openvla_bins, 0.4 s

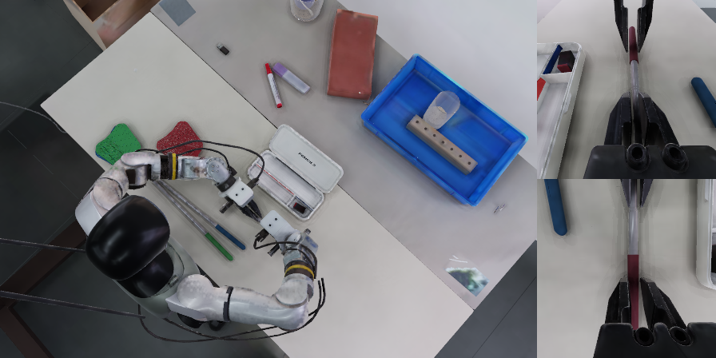R 34 157 1416, -23 3 97, 70 -69 19, 12. L -31 97 1434, 63 72 30, -70 69 -19, 7. Camera 1431, 1 -25 -97

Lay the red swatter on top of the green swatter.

129 128 128 129 128 128 16 128 128 128 128 128 128 2
